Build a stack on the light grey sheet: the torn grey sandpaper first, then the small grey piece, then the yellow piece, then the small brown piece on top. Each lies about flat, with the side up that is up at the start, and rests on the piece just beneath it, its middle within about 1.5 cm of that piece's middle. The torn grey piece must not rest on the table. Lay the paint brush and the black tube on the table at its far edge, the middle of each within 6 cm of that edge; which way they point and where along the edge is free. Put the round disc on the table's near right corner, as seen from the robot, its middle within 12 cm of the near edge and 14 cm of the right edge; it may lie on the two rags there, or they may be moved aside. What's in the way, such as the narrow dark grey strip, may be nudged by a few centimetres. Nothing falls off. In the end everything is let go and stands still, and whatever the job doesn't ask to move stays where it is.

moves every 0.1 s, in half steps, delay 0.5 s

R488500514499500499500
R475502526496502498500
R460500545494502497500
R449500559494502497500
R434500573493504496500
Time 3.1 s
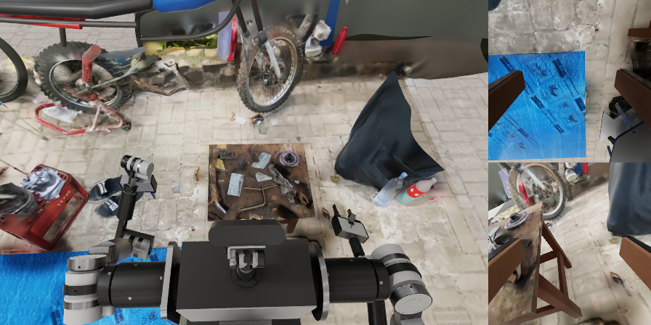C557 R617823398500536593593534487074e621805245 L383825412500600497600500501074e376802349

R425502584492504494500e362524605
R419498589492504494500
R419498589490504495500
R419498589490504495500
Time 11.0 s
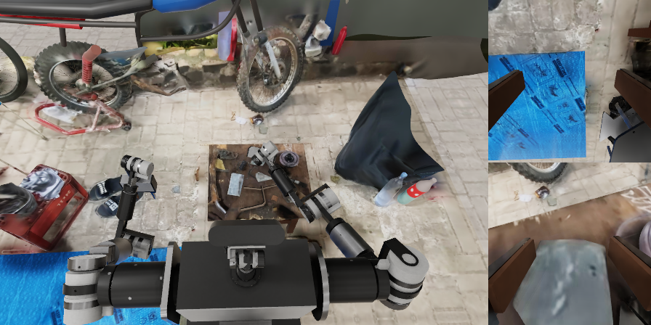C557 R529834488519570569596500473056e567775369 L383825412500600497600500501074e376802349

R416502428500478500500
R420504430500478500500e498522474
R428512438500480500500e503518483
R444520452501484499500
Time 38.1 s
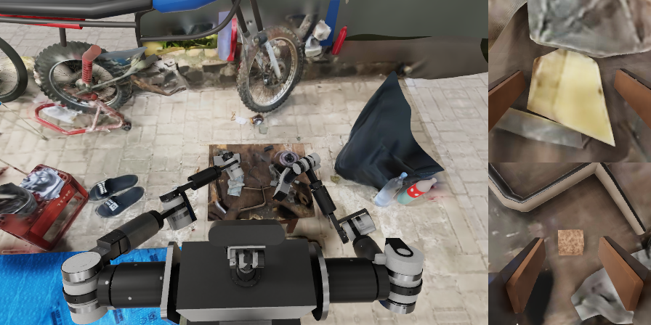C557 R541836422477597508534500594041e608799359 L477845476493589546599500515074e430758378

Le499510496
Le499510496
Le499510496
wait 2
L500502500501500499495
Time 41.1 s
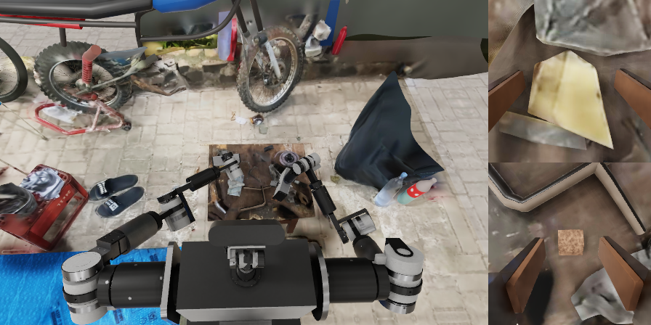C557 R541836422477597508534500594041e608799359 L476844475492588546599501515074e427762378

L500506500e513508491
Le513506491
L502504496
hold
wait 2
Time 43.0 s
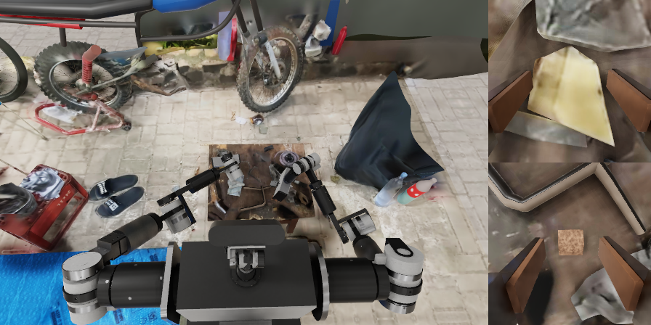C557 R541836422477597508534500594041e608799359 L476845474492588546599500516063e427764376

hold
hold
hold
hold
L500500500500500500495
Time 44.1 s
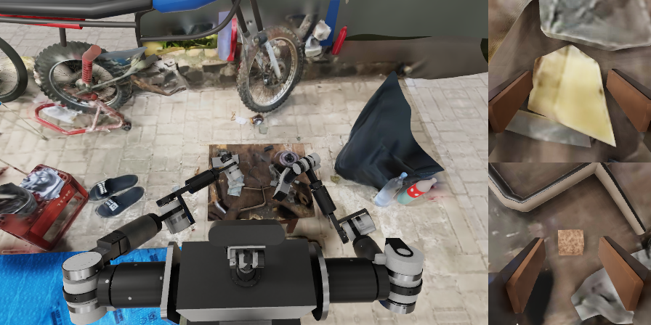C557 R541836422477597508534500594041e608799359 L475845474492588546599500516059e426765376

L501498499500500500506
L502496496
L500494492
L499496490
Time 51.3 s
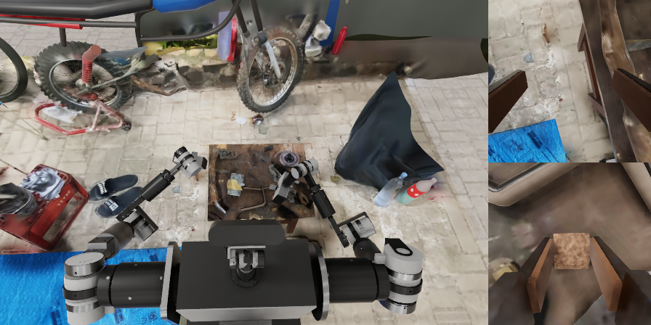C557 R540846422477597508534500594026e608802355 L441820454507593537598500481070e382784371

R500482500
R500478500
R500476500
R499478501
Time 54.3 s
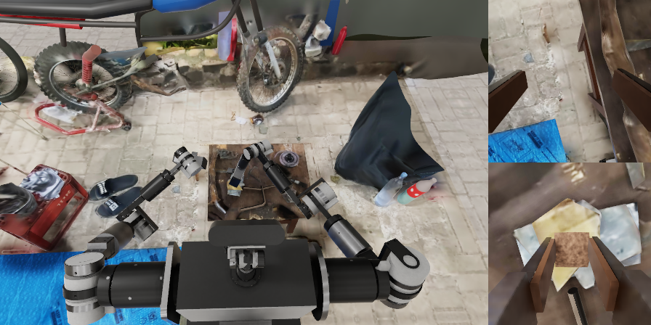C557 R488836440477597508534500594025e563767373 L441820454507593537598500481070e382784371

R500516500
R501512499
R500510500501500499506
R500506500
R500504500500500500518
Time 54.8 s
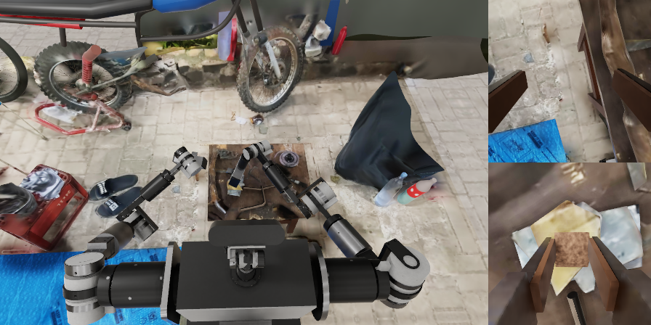C557 R488839441477597508534500594024e562767373 L441820454507593537598500481070e382784371

R501502499499500501519
R501502499500500500506
hold
hold
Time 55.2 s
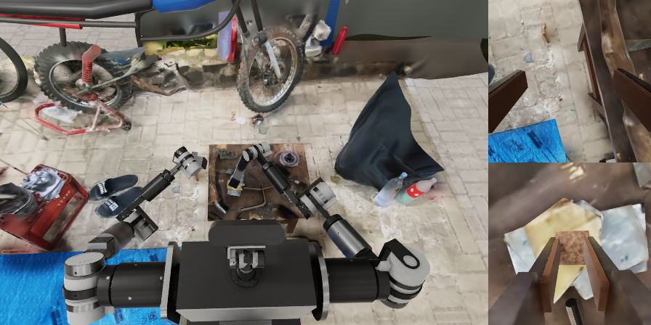C557 R488840441478597509534499594017e562767372 L441820454507593537598500481070e382784371

hold
hold
hold
hold
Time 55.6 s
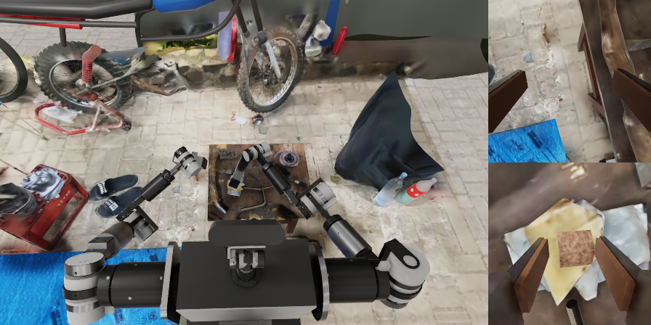C557 R488840441477597508534500594036e562767372 L441820454507593537598500481070e382784371

hold
R506482500
R513464502
R539456504503504506506
R564452503504506510506
R593476506504506510500
R616490509505506511500
R626500508507508513500
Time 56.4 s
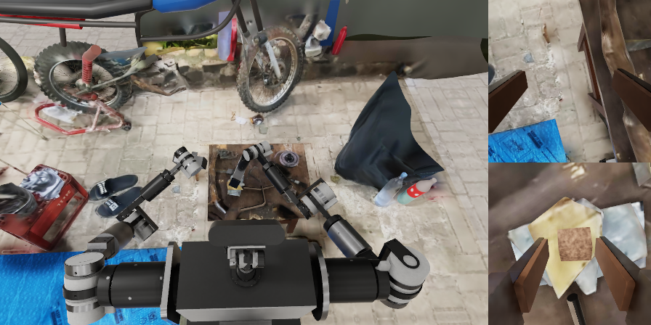C557 R489837441478597508534500594036e566770372 L441820454507593537598500481070e382784371

R624504504505508511500
R624504504505508511500e586556460
R627502507505508511500e586550457
R623504505505506511500
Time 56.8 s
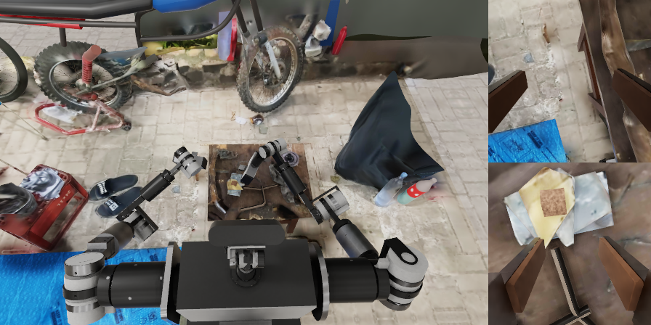C557 R508830442470595513538500593041e583782370 L441820454507593537598500481070e382784371

R624502507505508511500
R622502504505508511500
R623504505507506510500
R603510505505506509500
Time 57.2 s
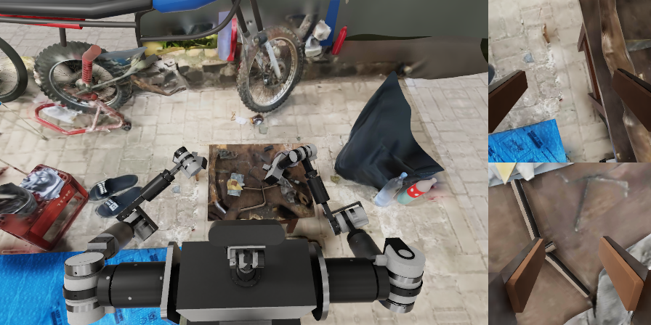C557 R535830443462591519543499590041e604795363 L441820454507593537598500481070e382784371

R586518504503506509500
R552524503503504506500
R528530501503502503500
R510518499
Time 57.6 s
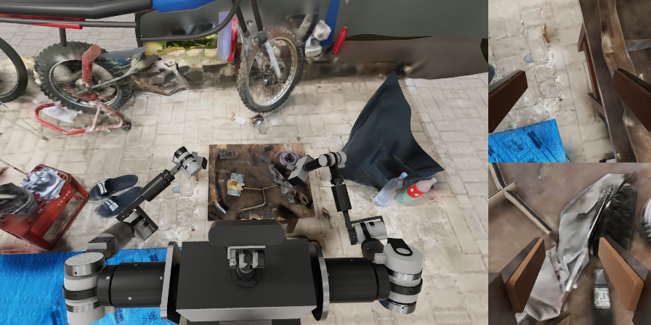C557 R561830444455586525548499588041e621801355 L441820454507593537598500481070e382784371

R501504499
hold
hold
R500510500500494500500
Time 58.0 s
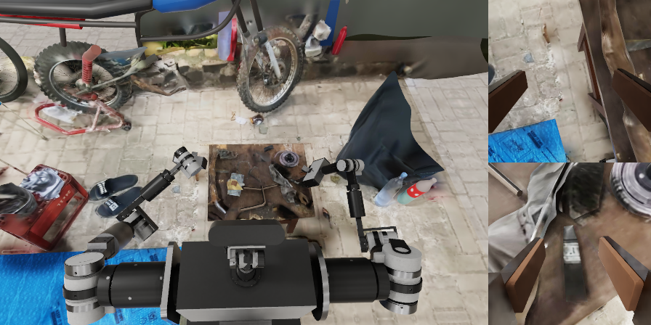C557 R574835445452583529551500586041e630803349 L441820454507593537598500481070e382784371

R500520500500488500500
R500522500500484500500
R499522501500482500500
R499522501500486500500
R500520500500488500500
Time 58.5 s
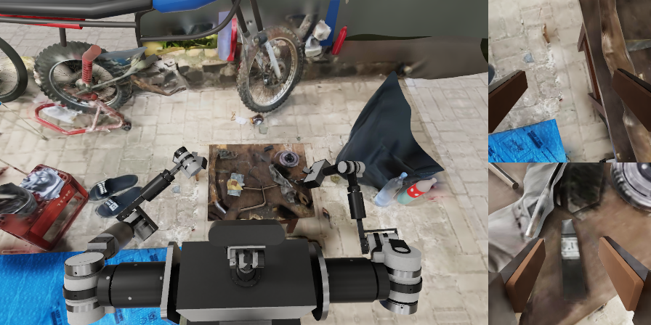C557 R574836445452583527549500587041e630804348 L441820454507593537598500481070e382784371

R500516500500492500500
R500512500
R500508500
R500506500
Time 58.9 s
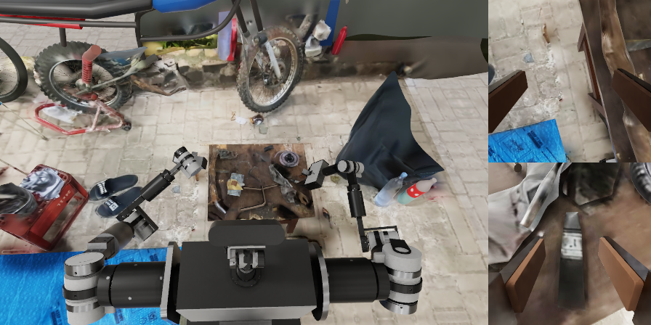C557 R574841445449583522539500592041e630803350 L441820454507593537598500481070e382784371

R500502500500500500495
R500500500500500500495
R499500501500500500492
R500500500500500500492
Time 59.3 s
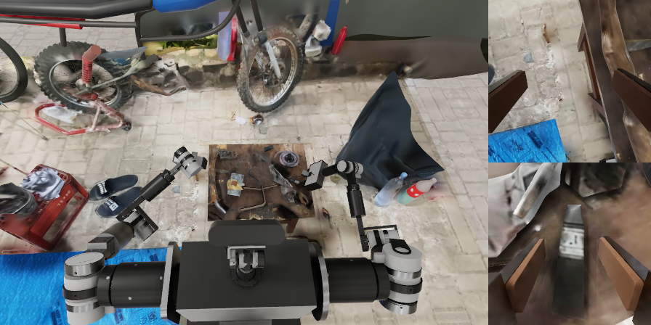C557 R574844445448583520535500594041e630802350 L441820454507593537598500481070e382784371

R500500500500500500492
R500500500500500500492
R500500500500500500492
R500500500500500500492
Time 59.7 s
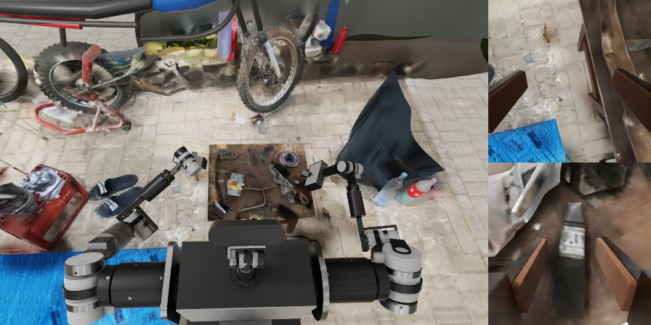C557 R573845445448583520535500594033e630803350 L441820454507593537598500481070e382784371

R500500500500500500492
R500500500500500500495
R500500500500500500506
R500490500
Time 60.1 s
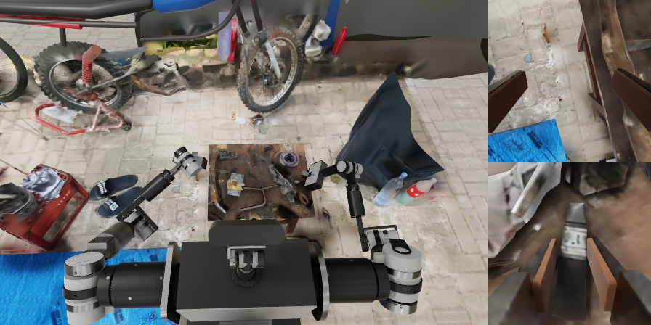C557 R573845445448583520535500594023e630803350 L441820454507593537598500481070e382784371

R500480500
R500476503
R500476503
R501478501
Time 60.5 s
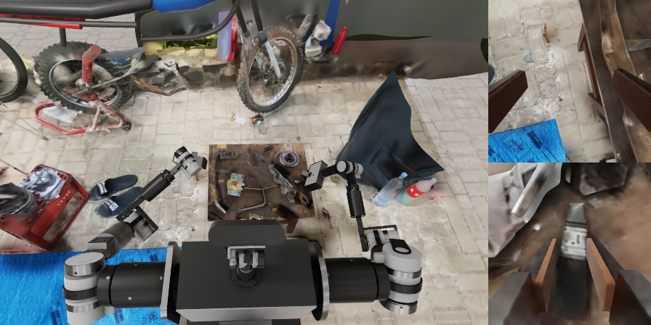C557 R573845445448583520535500594022e630802350 L441820454507593537598500481070e382784371

R501480501
R501488501
R500496503
hold
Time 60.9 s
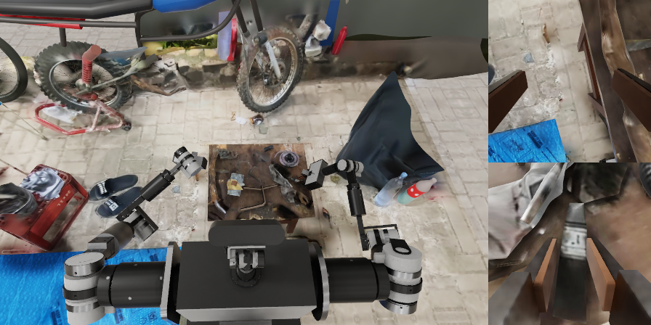C557 R573840444448583519535500594022e631802351 L441820454507593537598500481070e382784371

hold
hold
R501482507
R502466514
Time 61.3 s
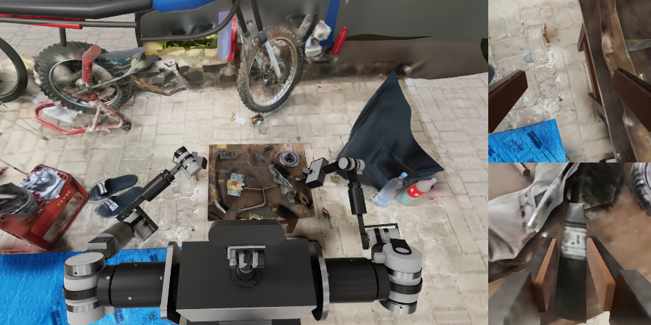C557 R574838445448583520535500594022e631801352 L441820454507593537598500481070e382784371

R506470547501512501500
R508480575501520501500
R507488595500524500500
R509494612500530500500
R509496618500530500500
R510496619500530500500
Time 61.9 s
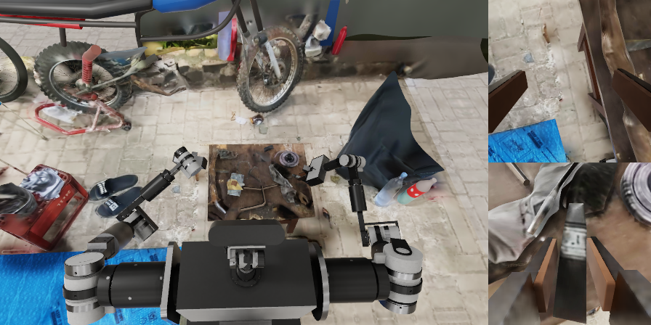C557 R574833450449583522539500592022e630798357 L441820454507593537598500481070e382784371

R510498619500532500500
R509500618500530500500
R507518592500526500500
R505538572500524500500
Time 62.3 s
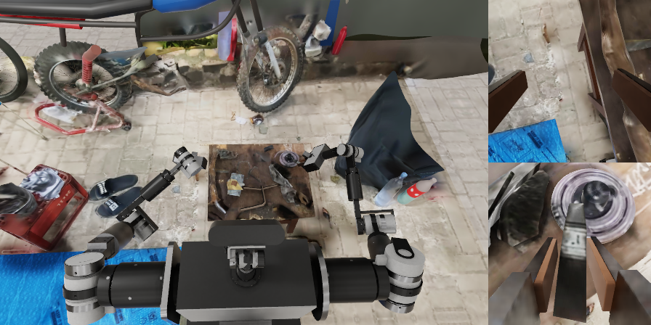C557 R577832473455583532558500582022e624789368 L441820454507593537598500481070e382784371

R502544534499514501500
R498542507
R499532501
R497514500
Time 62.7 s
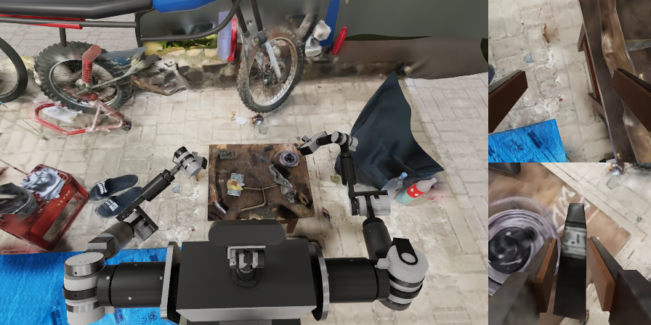C557 R579834497463583542575500566022e616775381 L441820454507593537598500481070e382784371

R500508500
R500504500
R500502500501502499515
R500502500501502499515
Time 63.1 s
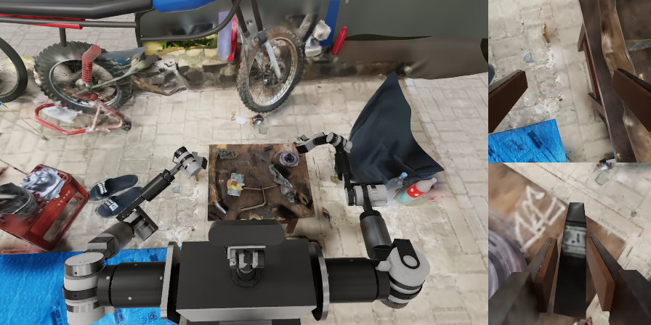C557 R579843502466583544579500561022e612767385 L441820454507593537598500481070e382784371

R500502500500500500506
hold
hold
hold
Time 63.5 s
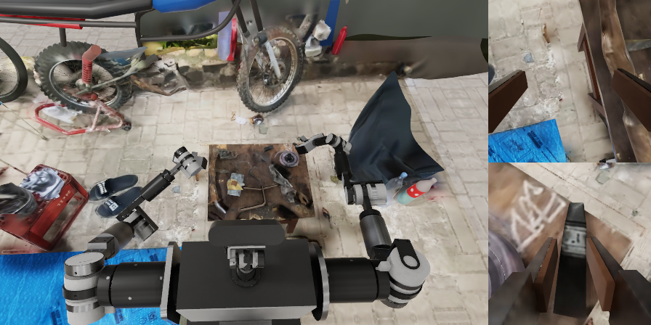C557 R579844502466583545580500560031e611766386 L441820454507593537598500481070e382784371

hold
hold
hold
hold
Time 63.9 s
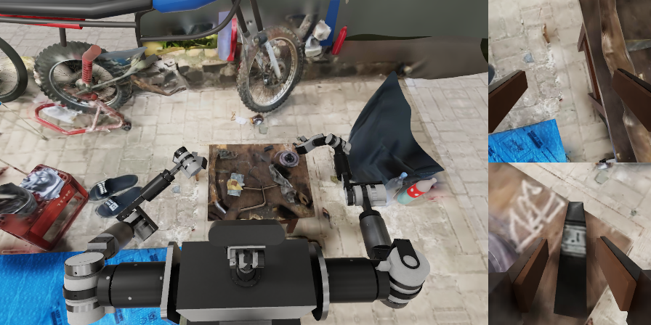C557 R579844502466583545580500560036e611767385 L441820454507593537598500481070e382784371

R500482497497500500500
R500464497497502500500
R495442491489516494514
R489430480479526489514
R469440458475530485500
R450458435471534484500
R448482436475530488500
R454502442479528489500
R469516461485520492500e452492498
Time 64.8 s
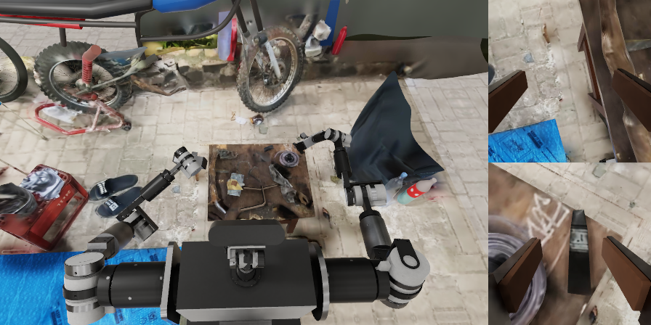C557 R578833499474588539586502551050e609767386 L441820454507593537598500481070e382784371

R481520477489512494500e459486500
R489512488493506498500
R496502498
hold
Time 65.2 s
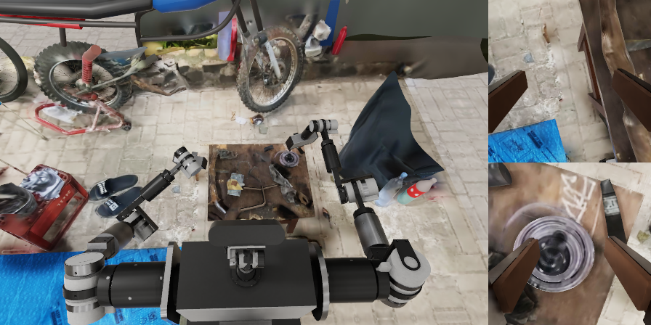C557 R568829485492597524596501528050e601764387 L441820454507593537598500481070e382784371

hold
hold
R500510500503502500500
R499520501
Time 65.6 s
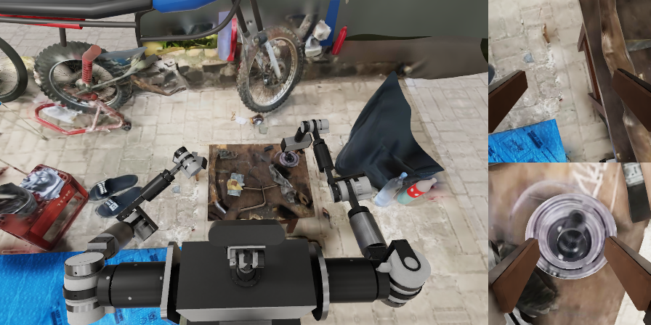C557 R566831482495598520597500523050e595762387 L441820454507593537598500481070e382784371

R500526500503500500500
R500524500
R500524500503500500500
R499520499
R499518499
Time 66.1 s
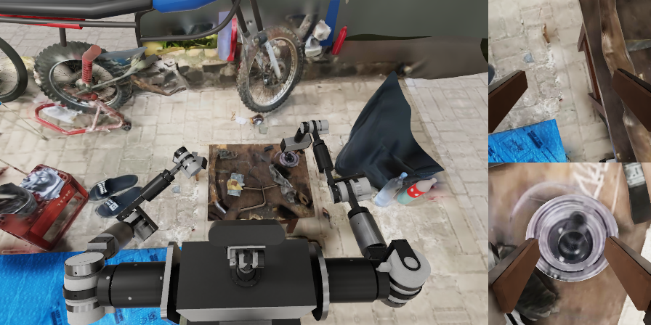C557 R565833482495598521597500522050e595764386 L441820454507593537598500481070e382784371

R500514500
R501508499
R501506499e492506494
R500504500501500501493
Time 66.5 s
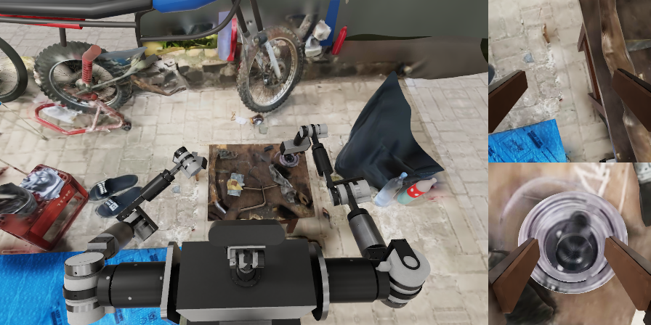C557 R565838483495597523597500523050e595766385 L441820454507593537598500481070e382784371

R496502498500500503493
R500502500500500500486
R501500501500500500486
R500500500500500500486
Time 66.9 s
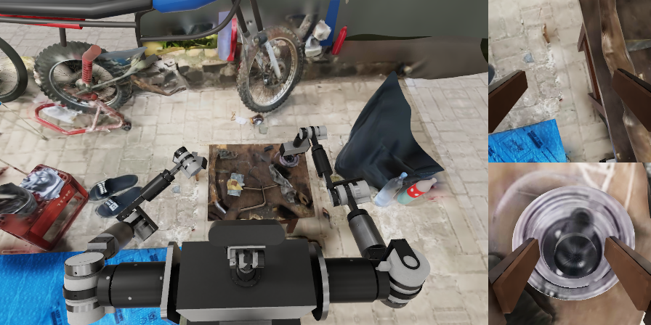C557 R566840483495597524597499523050e595767385 L441820454507593537598500481070e382784371

R500500500500500500486
R500500500500500500486
R500500500500500500493
R500500500500500500493
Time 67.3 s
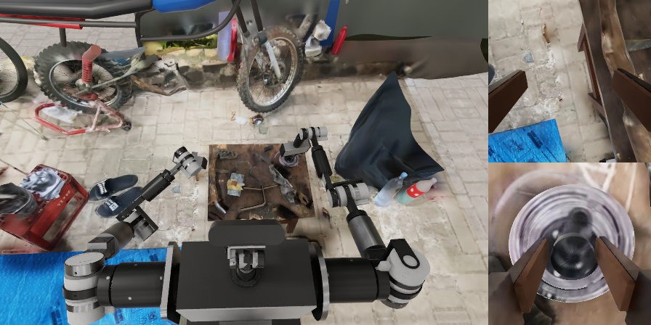C557 R565841482494597524597500523031e594767384 L441820454507593537598500481070e382784371

R500484500500500500493
R500470500
R501464501
R501462501
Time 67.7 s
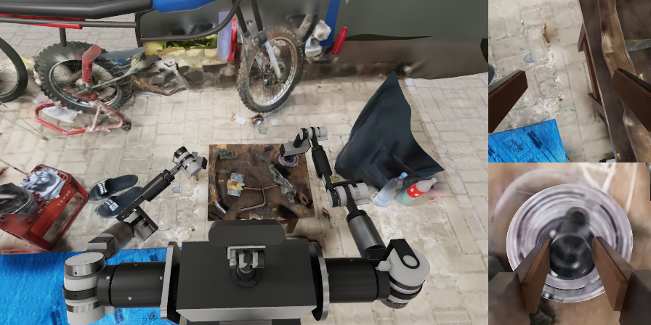C557 R565841482494597524597500523031e594767384 L441820454507593537598500481070e382784371

R501466501
R501468501
R501482501
R500496503
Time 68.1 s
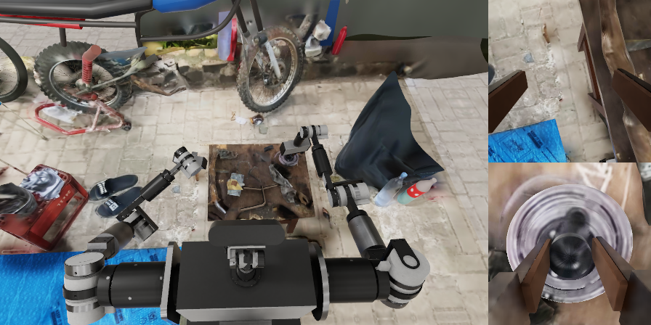C557 R565835482494597523597500523031e595767384 L441820454507593537598500481070e382784371

hold
hold
hold
R502498482
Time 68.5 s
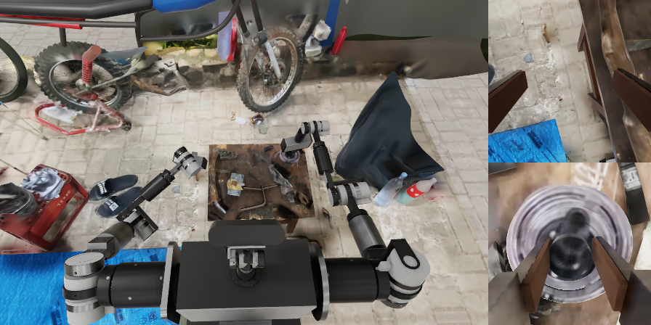C557 R565829482494597523597500523030e595766385 L441820454507593537598500481070e382784371

R504498466
R506504448
R508502432
R513504414
R515504399
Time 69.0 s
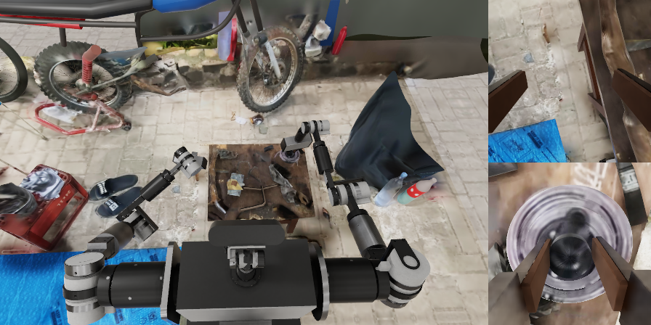C557 R565829481494597524597500523030e596769383 L441820454507593537598500481070e382784371

R512504393e509580425
R512502390e507572425
R512502387
R515502390
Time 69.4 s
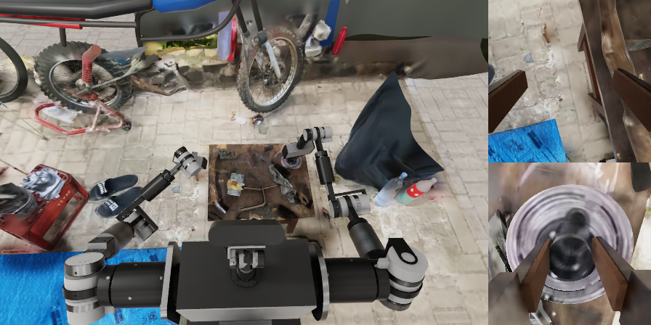C557 R567828466494597523597500523030e599783374 L441820454507593537598500481070e382784371

R513502391
R510504394
R511516410
R509528428
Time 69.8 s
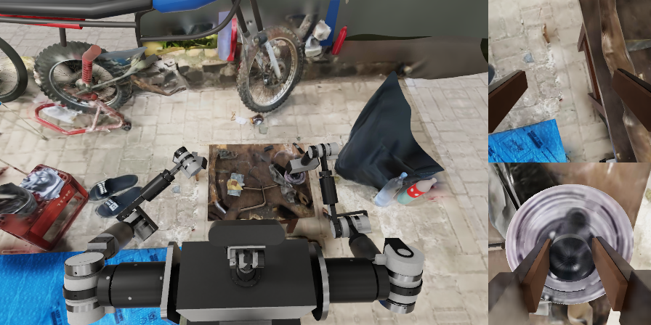C557 R570828442494597524597500523030e602798358 L441820454507593537598500481070e382784371

R506536453
R502540482
R502522493
R502506496
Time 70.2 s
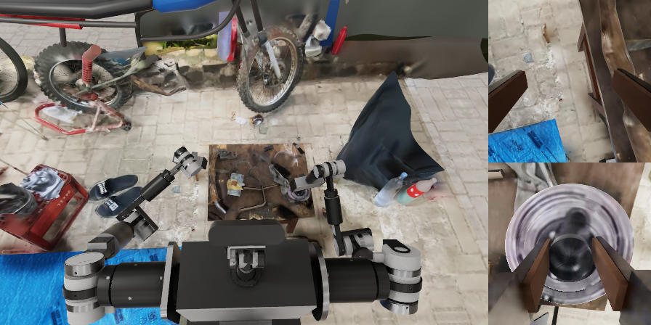C557 R572830421494597524597500523030e606808344 L441820454507593537598500481070e382784371

hold
hold
R500502500
R500504500
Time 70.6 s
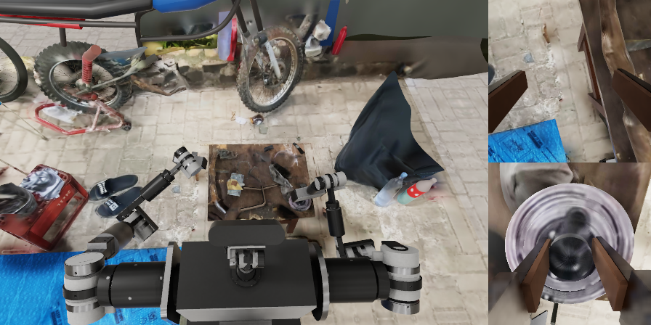C557 R573836415494597524597500523030e607812336 L441820454507593537598500481070e382784371

R499506499
R499506499
hold
R500502500
R500504500
R500506500
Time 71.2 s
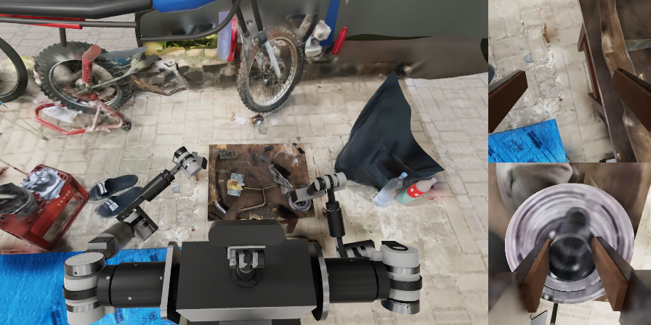C557 R573837415494597524597500523030e608812335 L441820454507593537598500481070e382784371

R501506499
R500500500
R500500500
hold
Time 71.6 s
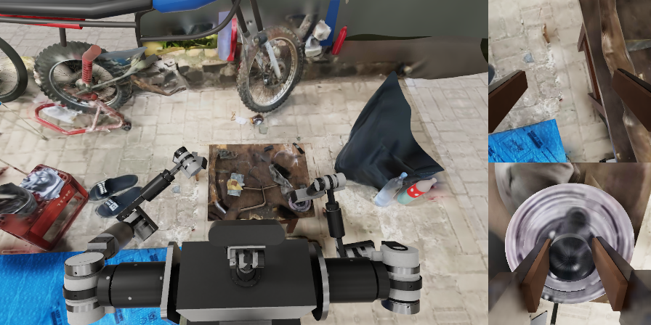C557 R573837415494597524597500523030e608813335 L441820454507593537598500481070e382784371

hold
R500500500500500500526
R500500500500500500526
R500500500500500500511
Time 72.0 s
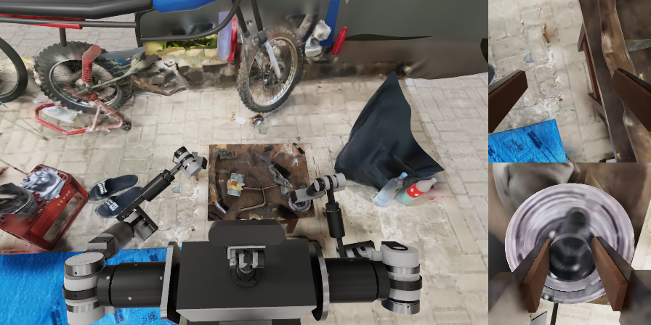C557 R573838415494597524597500523030e608813335 L441820454507593537598500481070e382784371

hold
hold
hold
R501482499
R503464500
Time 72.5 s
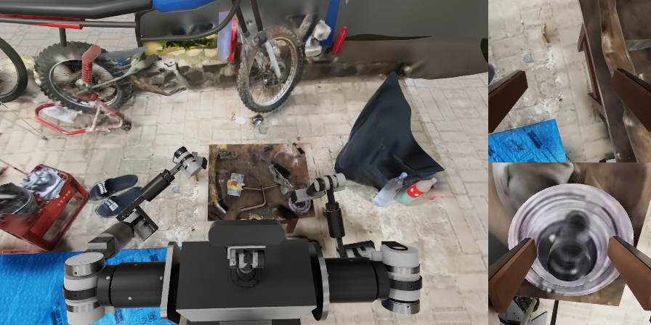C557 R573838415494597524597500523056e608812335 L441820454507593537598500481070e382784371

R506438500
R508420500
R543422496
R574428488
R598458482
R610490482
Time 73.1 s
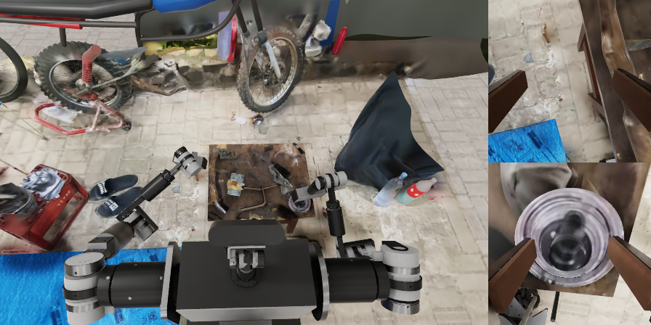C557 R574830414494597523597500523056e609811339 L441820454507593537598500481070e382784371

R598500482
R583500483
R561500486
R541500491
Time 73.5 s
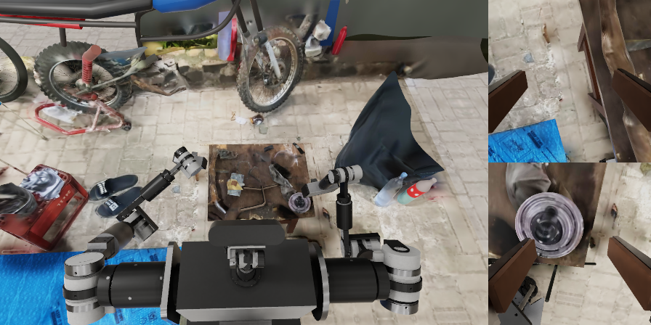C557 R588817411494597524597501523056e615808344 L441820454507593537598500481070e382784371

R520500495
R504500499
hold
hold
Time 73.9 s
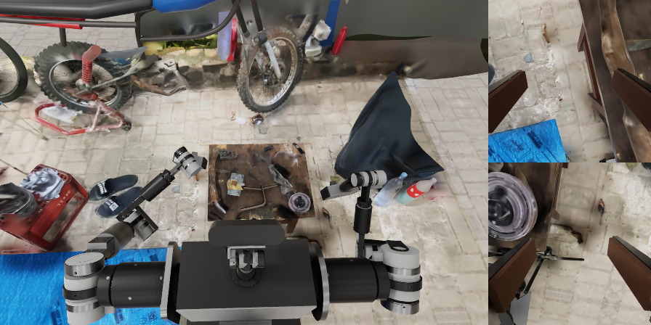C557 R606816408494597524597501523056e627808340 L441820454507593537598500481070e382784371

hold
hold
hold
hold
